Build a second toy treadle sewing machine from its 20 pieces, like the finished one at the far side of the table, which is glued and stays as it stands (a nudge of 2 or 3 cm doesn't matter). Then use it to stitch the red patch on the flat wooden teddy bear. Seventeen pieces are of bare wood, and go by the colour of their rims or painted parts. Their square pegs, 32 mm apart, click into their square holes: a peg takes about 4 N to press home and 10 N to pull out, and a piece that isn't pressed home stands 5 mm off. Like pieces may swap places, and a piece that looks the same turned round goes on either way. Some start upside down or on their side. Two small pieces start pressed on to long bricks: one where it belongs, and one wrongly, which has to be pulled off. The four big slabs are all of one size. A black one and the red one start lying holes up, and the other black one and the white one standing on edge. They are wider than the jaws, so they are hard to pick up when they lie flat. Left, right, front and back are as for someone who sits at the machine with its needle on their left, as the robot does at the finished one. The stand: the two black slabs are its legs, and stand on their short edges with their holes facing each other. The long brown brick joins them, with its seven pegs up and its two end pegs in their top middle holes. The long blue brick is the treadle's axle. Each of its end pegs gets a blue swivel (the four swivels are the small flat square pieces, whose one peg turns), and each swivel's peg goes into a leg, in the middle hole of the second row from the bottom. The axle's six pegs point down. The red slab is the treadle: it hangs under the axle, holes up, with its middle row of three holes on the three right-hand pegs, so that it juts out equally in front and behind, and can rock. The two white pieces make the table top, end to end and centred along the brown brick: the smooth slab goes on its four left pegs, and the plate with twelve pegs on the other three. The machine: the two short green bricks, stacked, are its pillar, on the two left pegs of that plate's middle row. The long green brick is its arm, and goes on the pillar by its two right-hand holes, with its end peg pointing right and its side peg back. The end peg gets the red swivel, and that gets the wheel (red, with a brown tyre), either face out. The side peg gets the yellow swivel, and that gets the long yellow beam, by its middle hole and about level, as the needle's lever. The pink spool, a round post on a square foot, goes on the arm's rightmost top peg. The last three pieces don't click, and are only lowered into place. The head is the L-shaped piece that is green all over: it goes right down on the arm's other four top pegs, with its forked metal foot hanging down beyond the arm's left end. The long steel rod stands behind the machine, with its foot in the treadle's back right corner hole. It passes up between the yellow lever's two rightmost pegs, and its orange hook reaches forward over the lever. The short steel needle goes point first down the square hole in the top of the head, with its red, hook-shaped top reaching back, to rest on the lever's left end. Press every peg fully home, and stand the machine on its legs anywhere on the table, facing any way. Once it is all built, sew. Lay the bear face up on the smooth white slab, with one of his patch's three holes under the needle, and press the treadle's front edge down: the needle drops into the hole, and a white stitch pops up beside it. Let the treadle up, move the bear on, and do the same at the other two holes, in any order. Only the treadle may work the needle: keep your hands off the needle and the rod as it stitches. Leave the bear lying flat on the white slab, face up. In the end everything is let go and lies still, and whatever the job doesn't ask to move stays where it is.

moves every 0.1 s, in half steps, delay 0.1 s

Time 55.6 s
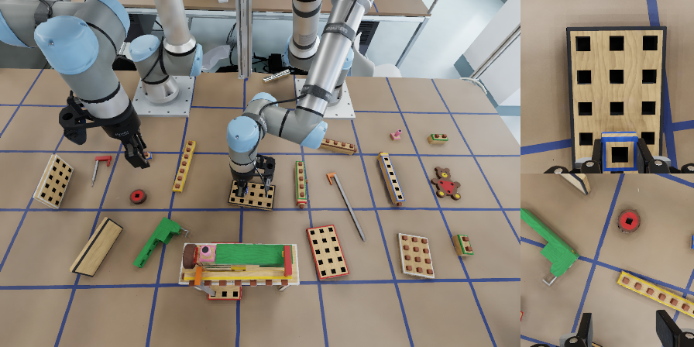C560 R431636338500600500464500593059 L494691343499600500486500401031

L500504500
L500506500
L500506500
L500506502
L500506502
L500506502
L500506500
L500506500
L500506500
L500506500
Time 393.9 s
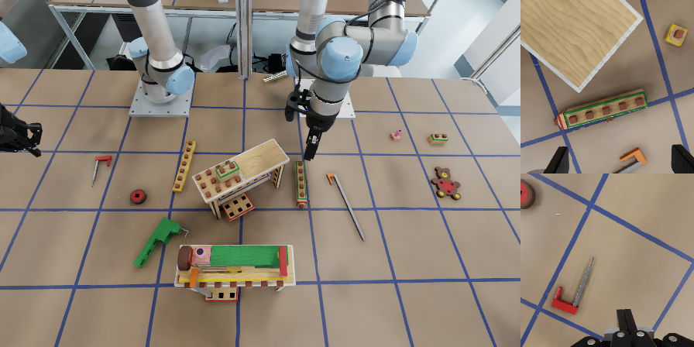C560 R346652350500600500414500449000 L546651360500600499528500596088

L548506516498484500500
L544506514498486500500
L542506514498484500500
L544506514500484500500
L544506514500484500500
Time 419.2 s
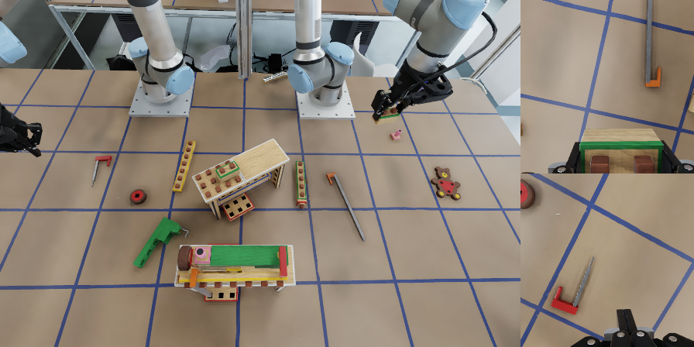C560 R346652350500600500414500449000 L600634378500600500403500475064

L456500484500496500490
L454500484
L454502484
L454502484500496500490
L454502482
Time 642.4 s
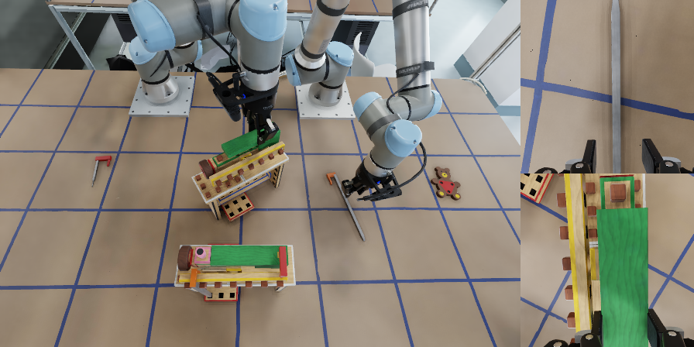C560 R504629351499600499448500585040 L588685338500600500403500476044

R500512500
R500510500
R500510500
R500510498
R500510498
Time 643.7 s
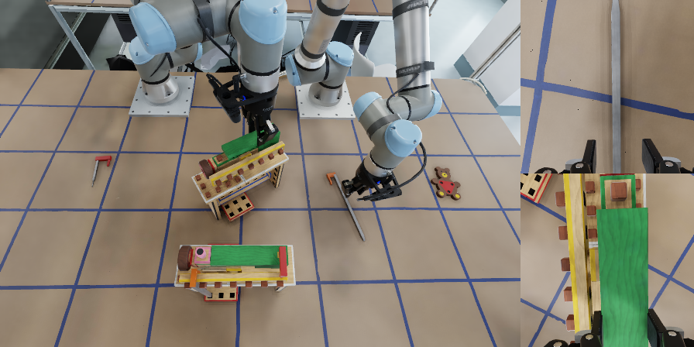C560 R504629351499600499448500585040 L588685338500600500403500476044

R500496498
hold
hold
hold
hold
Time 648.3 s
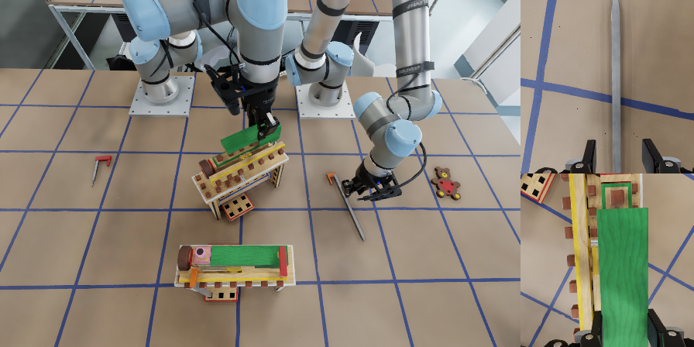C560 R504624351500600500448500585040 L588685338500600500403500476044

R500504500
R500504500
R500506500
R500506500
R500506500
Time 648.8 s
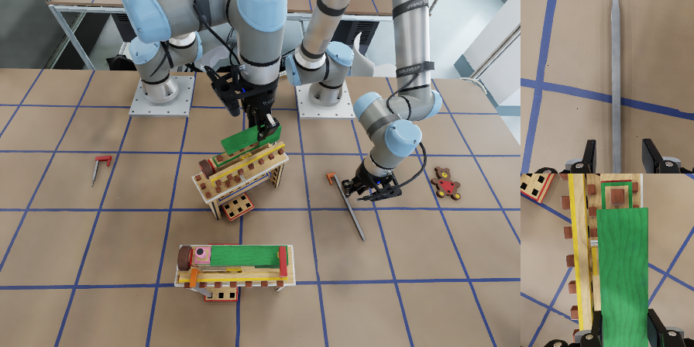C560 R504624351500600500448500585040 L588685338500600500403500476044

R500506500
R500508500
R500506500
R500506500
R500506500
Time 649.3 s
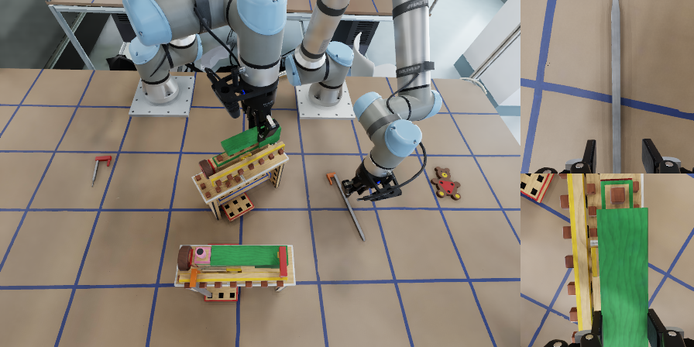C560 R504626351500600500448500585040 L588685338500600500403500476044

R500506500
R500506498
R500506498
R500508498
R498506500
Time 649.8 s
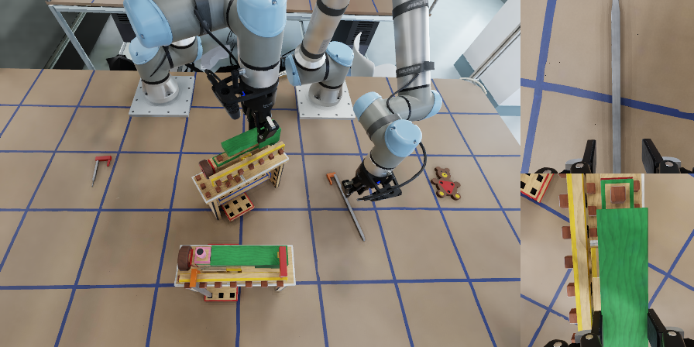C560 R504626351500600500448500585040 L588685338500600500403500476044

R500508500
R500508500
R500508500
R500508500
R500508500
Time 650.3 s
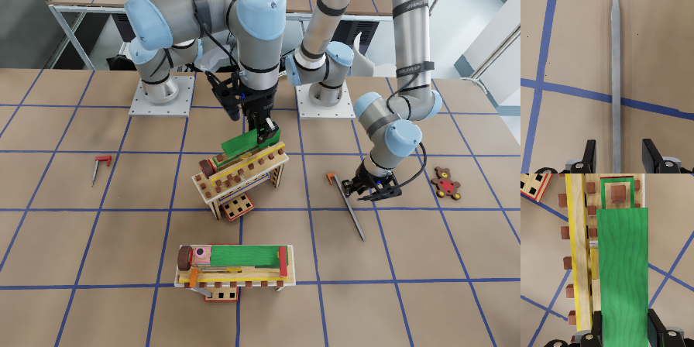C560 R504628351500600500448500585040 L588685338500600500403500476044

R500508500
R500506500
R500506498
R500508498
R500508498
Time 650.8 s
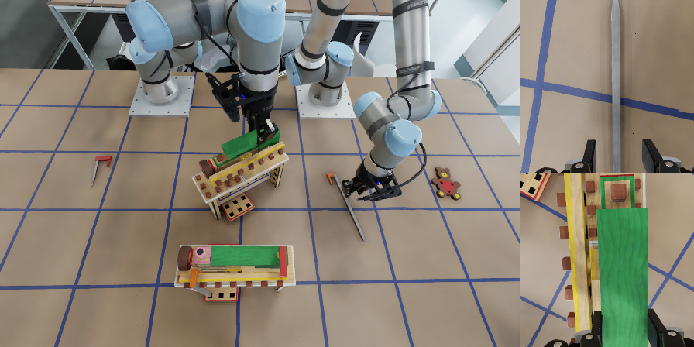C560 R504629351500600500448500585040 L588685338500600500403500476044

R500508500
R500508500
R500508500
R500508500
R500508500
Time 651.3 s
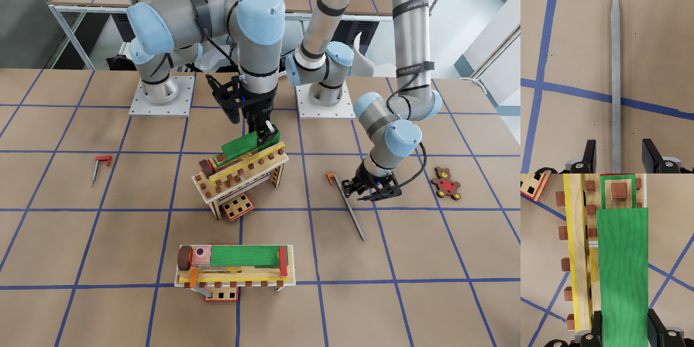C560 R504630351500600500448500585040 L588685338500600500403500476044

R500508500
R500508500
R500508500
R500508500
R500508500
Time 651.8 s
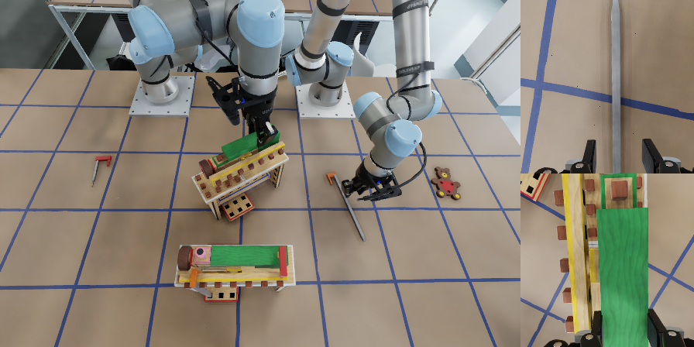C560 R504631351500600500448500585040 L588685338500600500403500476044

R500508498
R500506498
R500504498
hold
hold
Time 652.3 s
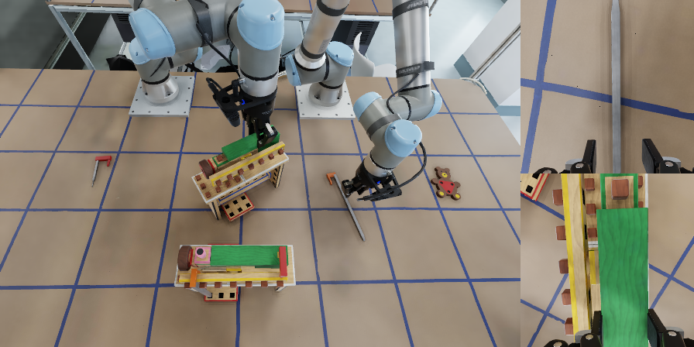C560 R504632351500600500448500585040 L588685338500600500403500476044

hold
R500500500500500500526
R500500500500500500526
R500500500500500500526
R500500500500500500526
R500500500500500500526
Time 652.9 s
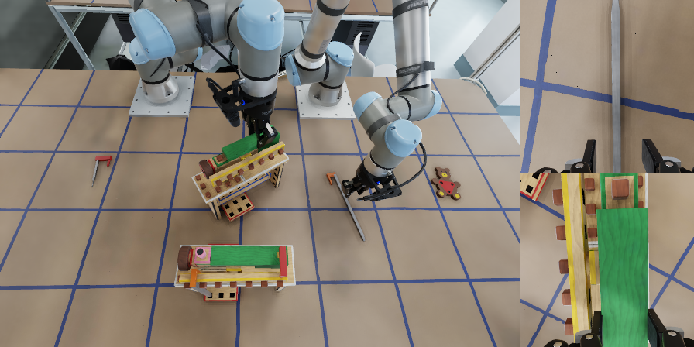C560 R504632351500600500448500585052 L588685338500600500403500476044

R500500500500500500513
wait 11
L498512500
L498522500
L496530500
L496530500
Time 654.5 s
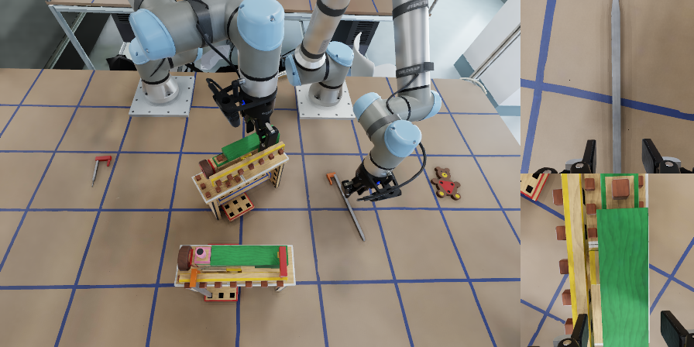C560 R504632351500600500448500585066 L588686338500600500403500476044

L496530500
L498530500
L498530500
L500528500
L500526500
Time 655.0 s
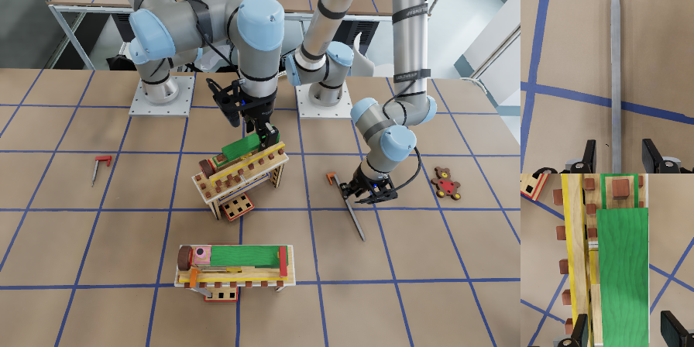C560 R504632351500600500448500585066 L588691338500600500403500476044

L500524500
L498522500
L498520502
L498520502
L498518502
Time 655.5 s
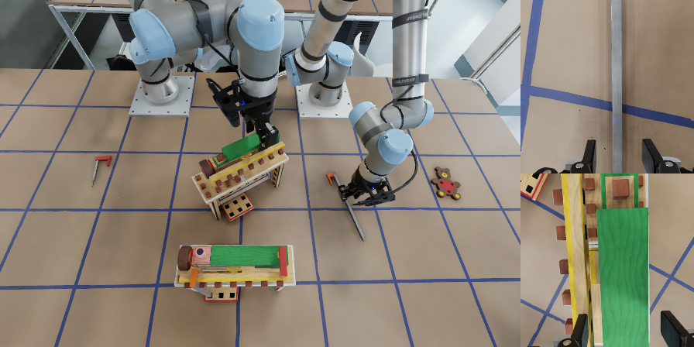C560 R504632351500600500448500585066 L588694338500600500403500476044

L500516500
L500514500
L500512500
L500512500
L500512502
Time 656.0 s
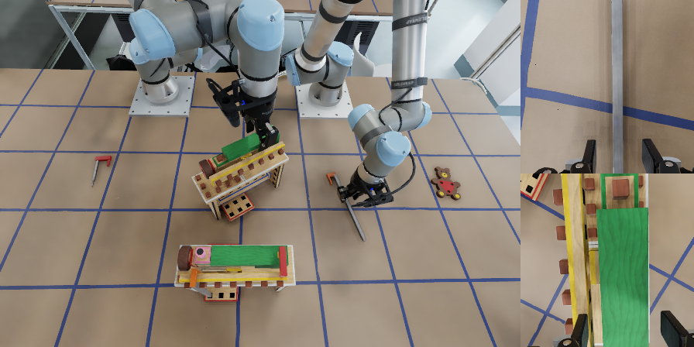C560 R504632351500600500448500585066 L588696338500600500403500476044

L498512502
L498510502
L498510500
L500510500
L500510500
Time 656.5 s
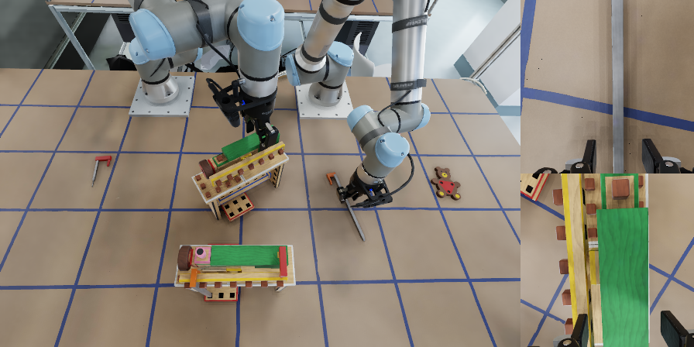C560 R504632351500600500448500585066 L588697338500600500403500476044

L500510500
L500510502
L498510502
L500510502
L500508500
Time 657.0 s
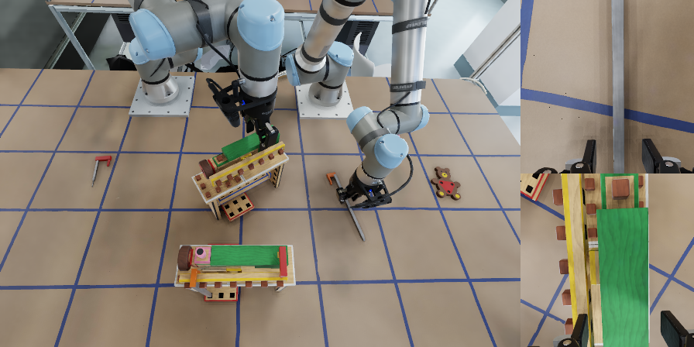C560 R504632351500600500448500585066 L588698338500600500403500476044

L500506500
L500504500500500500460
L500502500500500500460
L500502500500500500460
hold
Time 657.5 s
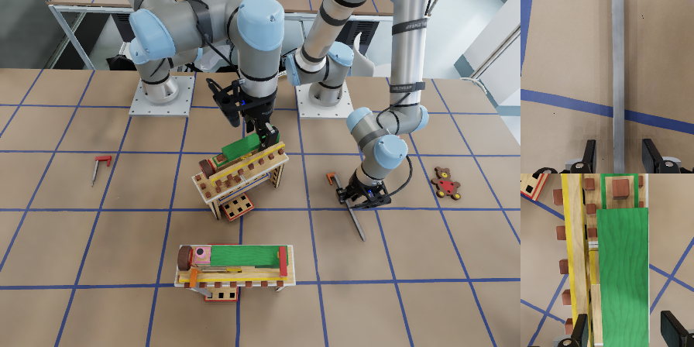C560 R504632351500600500448500585066 L588699338500600499403500476031

L498502502500500500469
L498502502500500500484
L498500502500500500491
L498500502500500500491
L498500502500500500491
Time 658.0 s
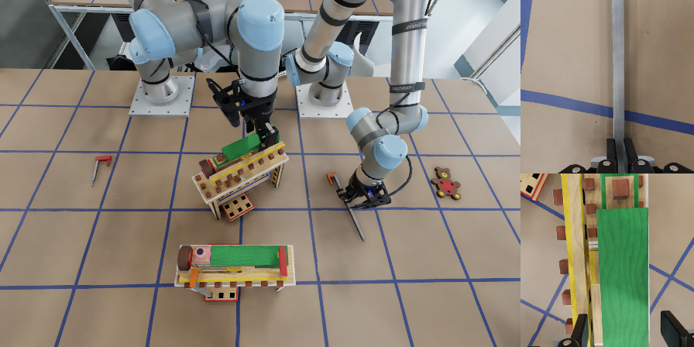C560 R504632351500600500448500585066 L588699337500600499403500476010

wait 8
R500482500 L498484502
R500464500 L498466502
R512432502496498498500 L488436504
R522406504492496496500 L480408500
R534414504490494492479 L478414500502500500491
R540428506488494492479 L478428500504498502491
R544448506488494490479 L480444500506498504491
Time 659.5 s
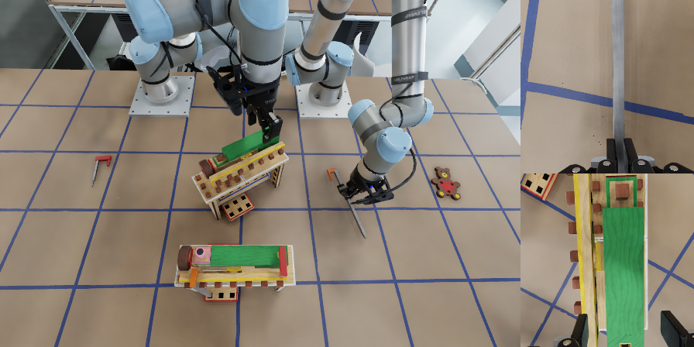C560 R507622351502600497446503584066 L585689338500600500403500476010

R546462508488494490490 L484456500508496504491
R548470506488492490485 L484464500510496506491
R548472506488492490500 L484466500510496506491
R548474506488492490500 L484468500510496506491
R544476506488492492500 L486472500508496504491
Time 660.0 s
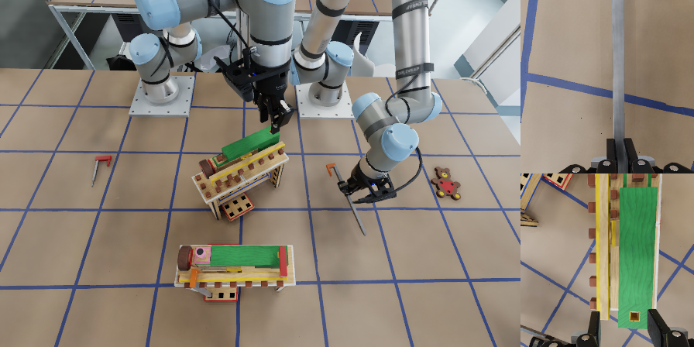C560 R513617352507599492444511582045 L583684339497600505403498474010

R544480506488494492500 L486474500510496506491
R546482506488494492500 L488476500510496506491
R546484508488494492500 L488476500512496506491
R548486508488494492500 L488478500512496506491
R548486508488492490500 L486480502514494506491
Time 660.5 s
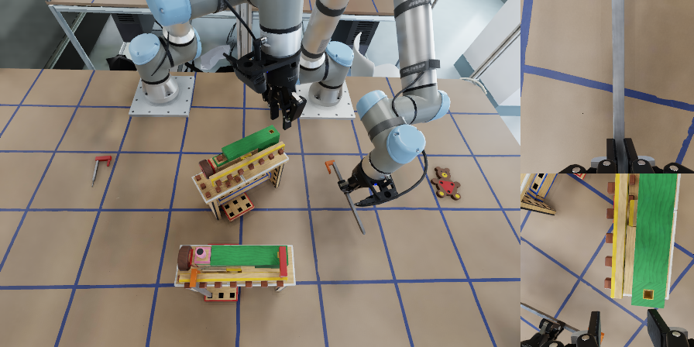C560 R520615352511598487442517580045 L581681339494599510404497472010

R550486508486492490500 L486480502514494508491
R550486508486492490500 L486482502514494508491
R546488508488492492500 L488482500512496508491
R546494504490494492500 L486482500512494508491
R544502502490494494500 L486482500514494508491
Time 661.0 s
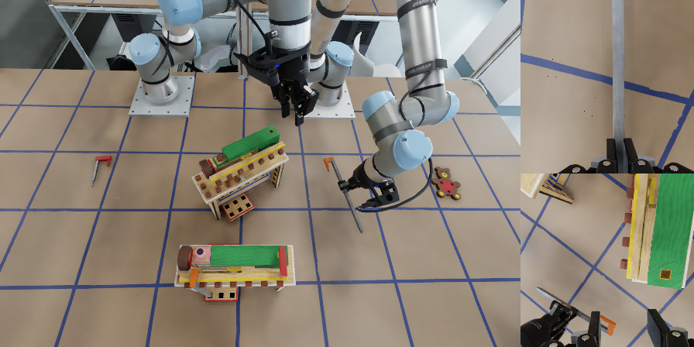C560 R527613353516597481440525576045 L579679339490598517405496470010

R546510500490494494500 L484480502516494508491
R546518498490494494500 L484480502516494508491
R546520498490494494500 L484480502516494508491
R546522498492494494500 L482478502516494508491
R538518498494496494500 L484482502514494506491
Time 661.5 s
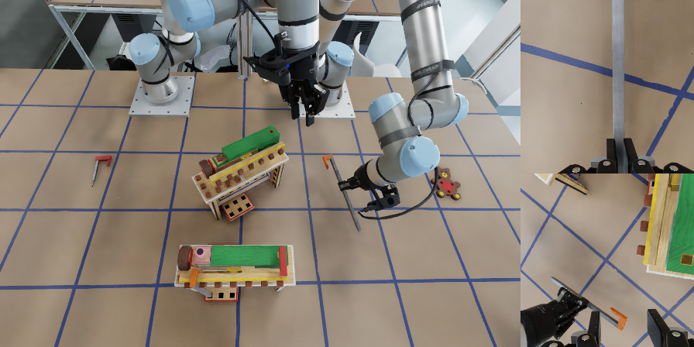C560 R534615353521595476439532572045 L577676340485596525406494466010

R526512500496498496500 L480478502518492510491
R516508500 L474474504522492512491
R510504502 L468470504528490514491
R506504502 L474474504522492512491
R504502502 L470474504526490514491
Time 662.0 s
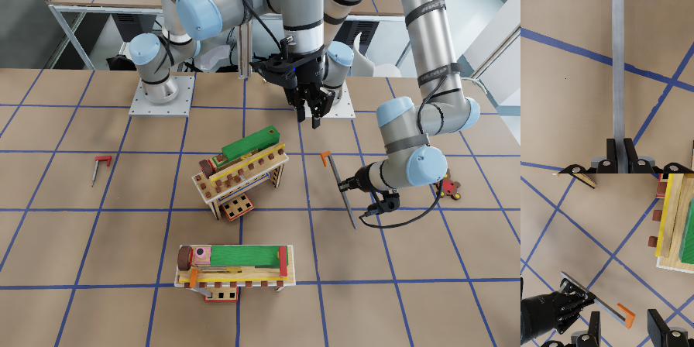C560 R537616353522594475438534571045 L573673340479591535408493461010

L468472504526490514491
L464470504530488516491
L470474504524490512491
L468474504526490514491
L466474504526490514491
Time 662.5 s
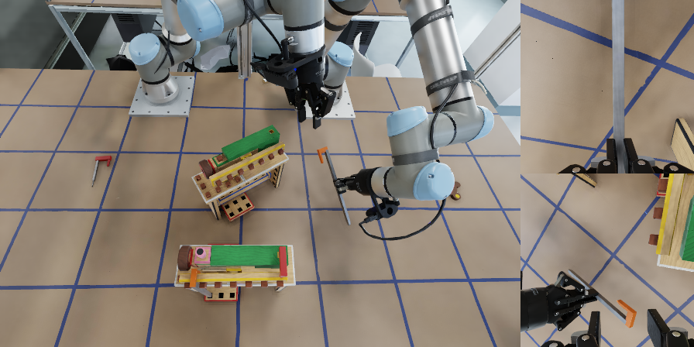C560 R538616353523594474438534571045 L569669341471585544410492456010

L462472504530488516491
L468476502524490512491
L466476504526490514491
L464474504526490514491
L462472504530488516491
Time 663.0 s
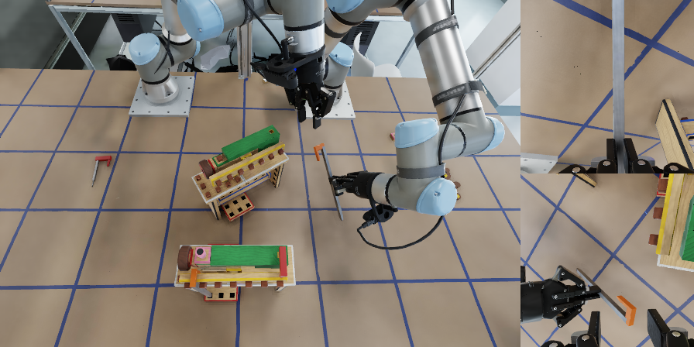C560 R538616353522594475438534571045 L564666342462575555414493450010

L468478504524490512491
L468476504524490512491
L468478504524490512491
L466476504526490514491
L468478502524492514491
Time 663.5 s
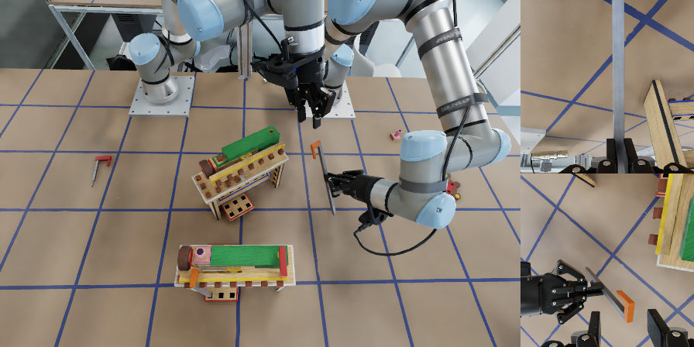C560 R537616353522594475438534571044 L559662343454564562417494444010

L470478502524492512491
L472480502522492512491
L474480502520492510491
L474482502518492510491
L476482502518494508491
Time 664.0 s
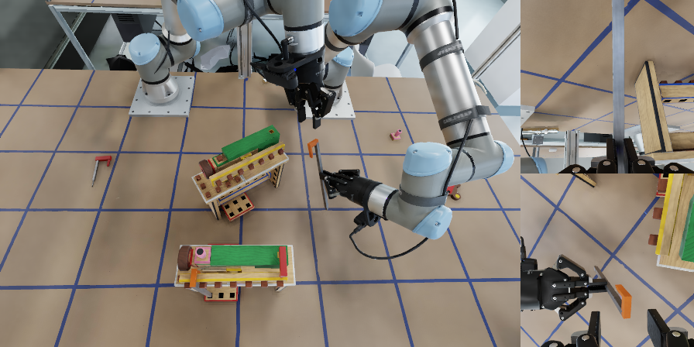C560 R537616353522594475438534571044 L555660343448553566420496440010

L478484502516494508491
L482486502514496506491
L484488502512496506491
L486488500510496506491
L488490500510496506491
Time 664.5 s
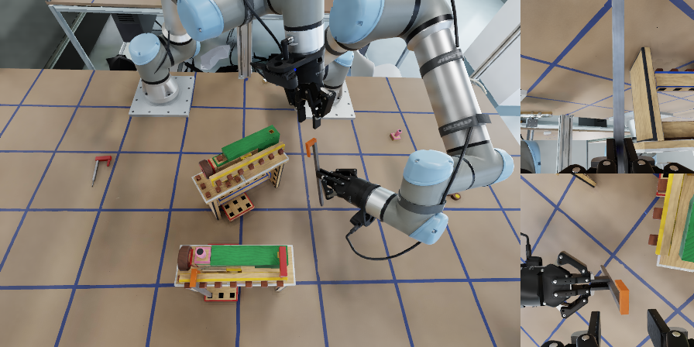C560 R537616353522594475438534571044 L552658343444546569422498438010

L488490500508496506491
L488490500508496504491
L490492500508496504491
L490492500506498504491
L492492500506498504491
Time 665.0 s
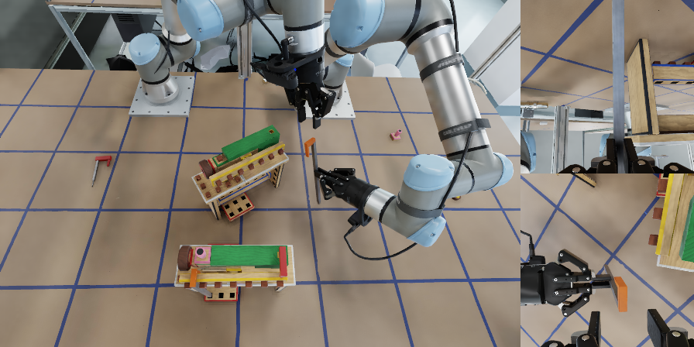C560 R537616353522594475438534571044 L550657343442542570423498436010

L492492500506498504491
L492492500506498504491
L492492500506498502491
L492492500506498502491
L492492500506498502491
